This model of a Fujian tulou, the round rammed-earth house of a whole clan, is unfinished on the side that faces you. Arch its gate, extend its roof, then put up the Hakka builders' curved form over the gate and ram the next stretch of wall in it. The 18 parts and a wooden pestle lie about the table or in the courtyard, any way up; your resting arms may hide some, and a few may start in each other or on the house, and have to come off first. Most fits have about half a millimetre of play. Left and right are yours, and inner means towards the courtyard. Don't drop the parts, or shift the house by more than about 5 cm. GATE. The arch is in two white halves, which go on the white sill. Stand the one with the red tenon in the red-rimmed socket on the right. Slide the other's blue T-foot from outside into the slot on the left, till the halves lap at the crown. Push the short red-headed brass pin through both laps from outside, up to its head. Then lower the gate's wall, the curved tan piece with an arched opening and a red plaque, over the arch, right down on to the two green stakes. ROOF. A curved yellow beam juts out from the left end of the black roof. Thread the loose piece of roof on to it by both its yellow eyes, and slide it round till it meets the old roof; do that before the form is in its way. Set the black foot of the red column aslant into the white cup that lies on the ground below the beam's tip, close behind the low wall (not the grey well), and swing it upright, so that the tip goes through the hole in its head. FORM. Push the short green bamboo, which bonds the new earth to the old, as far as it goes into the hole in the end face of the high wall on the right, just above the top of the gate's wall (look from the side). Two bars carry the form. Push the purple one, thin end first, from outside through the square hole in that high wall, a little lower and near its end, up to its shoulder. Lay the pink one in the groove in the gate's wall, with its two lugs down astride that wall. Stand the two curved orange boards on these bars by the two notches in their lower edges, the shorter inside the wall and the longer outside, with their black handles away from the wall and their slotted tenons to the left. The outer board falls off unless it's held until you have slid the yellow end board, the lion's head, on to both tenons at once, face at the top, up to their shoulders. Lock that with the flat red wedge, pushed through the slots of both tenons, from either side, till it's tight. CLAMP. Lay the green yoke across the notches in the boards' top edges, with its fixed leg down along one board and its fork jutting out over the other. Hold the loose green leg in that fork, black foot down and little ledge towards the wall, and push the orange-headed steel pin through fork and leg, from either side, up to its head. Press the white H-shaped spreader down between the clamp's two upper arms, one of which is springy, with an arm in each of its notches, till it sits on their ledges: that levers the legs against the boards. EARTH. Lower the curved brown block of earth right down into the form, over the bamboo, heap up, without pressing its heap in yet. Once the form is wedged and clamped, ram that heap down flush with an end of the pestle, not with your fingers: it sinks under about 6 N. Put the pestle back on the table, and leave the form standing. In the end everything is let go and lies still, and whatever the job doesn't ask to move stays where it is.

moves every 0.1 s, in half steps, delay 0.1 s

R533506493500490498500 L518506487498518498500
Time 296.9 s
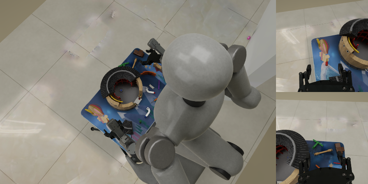C573 R507802400430558541550500586071e621751328 L462806298444560557572501570071e544731204

R566512483499478496500 L534512472493538497500
R604522479500464488500 L539520455487554496500
R619526474500452486500 L541520455487562496500
R630528477499446484500 L537518455487560496500
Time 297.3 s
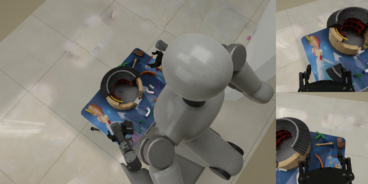C573 R521804396425561525532500595071e632743333 L470809293465564568589501545071e535724196

R634532476499444482500 L535518456487558496500
R626528479501450484500 L532514460489548498500
R620526480500456486500 L528514463492538499500
R598522482498468488500 L517510479496520499500
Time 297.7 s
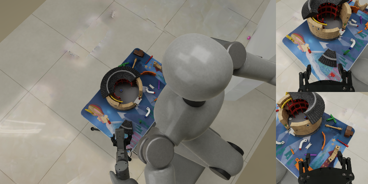C573 R545809390426567496494499600071e646727344 L478812286493570572600500509071e520716190

R579520489501478492500 L503504491
R543510493499488496500
R518506499
hold
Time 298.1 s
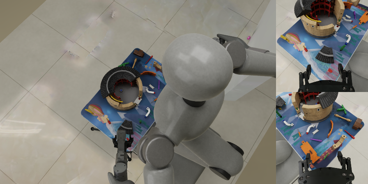C573 R557812387431571486480500598071e649720348 L479813284498571571600500504071e517715189

hold
hold
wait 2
R483518485502504498460
R467536469501510494460
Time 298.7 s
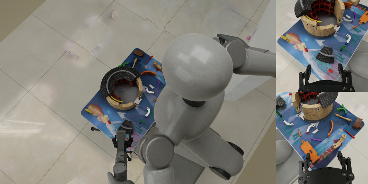C573 R557813387431571486480500598065e648721348 L479813284498571571600500503071e517715189

R454542455499512492463
R452540455499512492482
R452538455499512492493
R450538457499514492500
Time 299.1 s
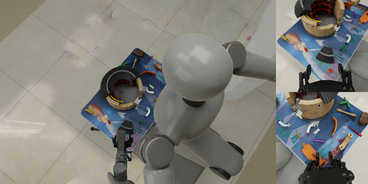C573 R550822380436576492489501599023e646726344 L479812284498571571600500503071e517715189

R450540457501516492500
R450540455501516492500
R465522469499510496500
R465522471499510496500
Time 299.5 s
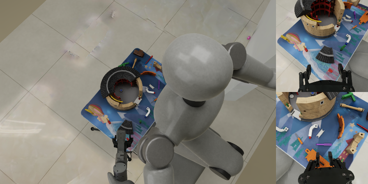C573 R542830372441581499500501600023e641734339 L479812284498571571600500503071e517715189

R462536468500512490500
R452542455498514490500
R465524473499510496500
R470522477499508496500
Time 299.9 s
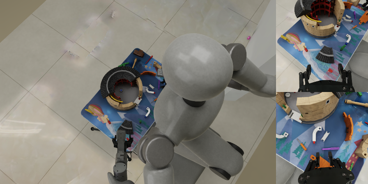C573 R536837366446584504508500600023e635741334 L479813284498571571600500503071e517715189

R474528480501508494500
R469526475499506496500
R476522480499506496500
R484514486
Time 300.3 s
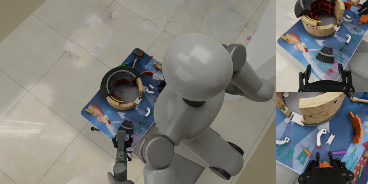C573 R531842362449586507513499599023e630745331 L479813284498571571600500503071e517715189

R485514492
R487516496
R487512496
R489510498
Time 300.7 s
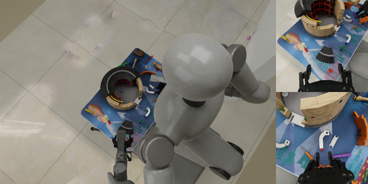C573 R529845361450586507514500599023e627748330 L479813284498571571600500503071e517715189

R489510498500502500500
R489512498
R489512496
R491506497
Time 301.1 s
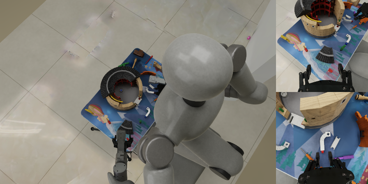C573 R527847360451587508515500599023e625749329 L479813284498571571600500503071e517715189

R494500499
hold
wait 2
R490512500
R484524501
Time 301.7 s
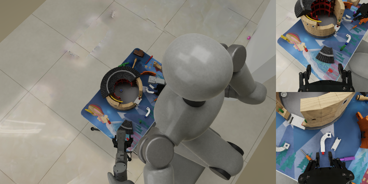C573 R526848360450586508515500599023e624750330 L479813284498571571600500503071e517715189

R482524503
R486518502
R490514502
R492512501
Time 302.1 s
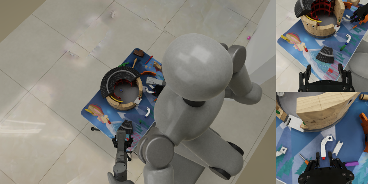C573 R523853360450587508515500599023e621753330 L479813284498571571600500503071e517715189

R492512501
R492512501
R492512501
R494508501500502500494e496506515
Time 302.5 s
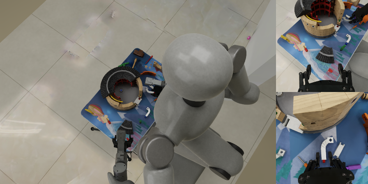C573 R522855361450587508515500599023e619754331 L479812284498571571600500503071e517715189

R496506501500502500494e499504516
R500504500500498498479
R500502500500498500482
R500500500500500500489
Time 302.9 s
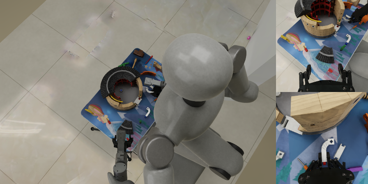C573 R521856361451587508515500599011e618755333 L479812284498571571600500503071e517715189

R502500500500500500490
R502500500500500500490
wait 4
R501480494498494502490 L509500515506516509460
R502460488499490506490 L517502532513530518460
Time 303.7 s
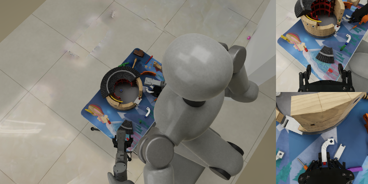C573 R521855360450586507515500599011e619754334 L479812284498570571600501501065e516715190

R505446471496474515490 L527504542518544523466
R509444454492460524490 L528504544521552529485
R510448450490452528490 L525502542523554531495
R505452446491448530490 L523504541523554529500
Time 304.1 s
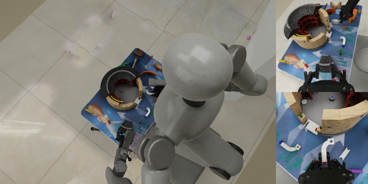C573 R522845353439579492493505600011e627749340 L484812292510561579593522471027e509720191

R496454448491446530490 L521504539521556531500
R492460451491446530490 L519502540522556533500
R482460454491446532490 L519502540523556531500
R476460453491446532490 L519502540523554531500
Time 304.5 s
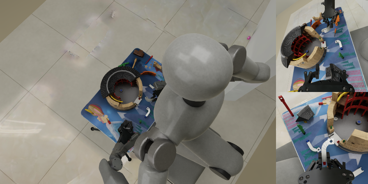C573 R521834341432561460454507589011e629747353 L489813299530553579567548443027e502729196

R467462457493452530490 L519502540523554531500
R461466458494456527490 L519498541525554530500
R458468464495468519490 L517498544525554530500
R455468473498480512490 L520500545525554530500
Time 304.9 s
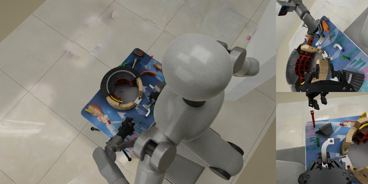C573 R516827331439545435427500568011e621752361 L493814306550550571527569433027e496739205

R471480484499492506490 L522500547525556530500e461542557
R487492496 L524498549525554530500e431518552
L526500544521552529500
L529504540518550525500
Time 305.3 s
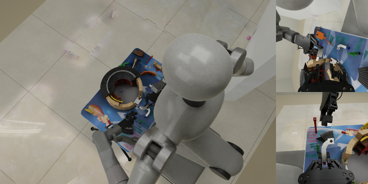C573 R511824328442543431423497564011e617754362 L497815314563552557484581443027e488747215

L531508542515536518500e447504547
L534514535510524511500
L523512518503512506500
L513502508
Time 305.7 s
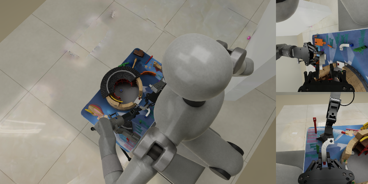C573 R511824328442542431423497564012e617754362 L502817321568556547463582456027e480748223

L506500501
L504500501e492496501
L504500499e492496501
L504502497
